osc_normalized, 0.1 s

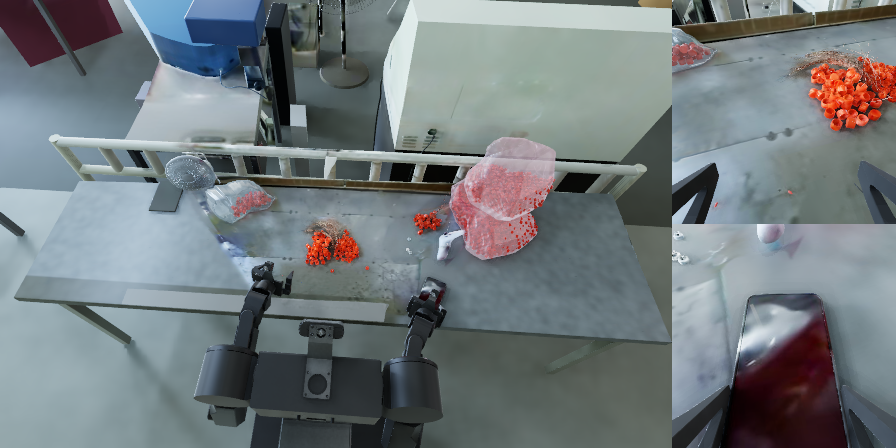R 378 -350 21, 74 -32 -60, -40 -92 1, 79. L 447 198 72, 89 -24 -39, -26 -97 0, 99. Camera -156 -38 1316, 55 3 -84, 7 -100 1

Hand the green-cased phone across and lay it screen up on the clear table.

[0.012, 0.022, 0.071, -0.005, 0.000, 0.017, -0.36, 0.007, -0.016, 0.000, 0.020, 0.008, -0.049, -0.99]
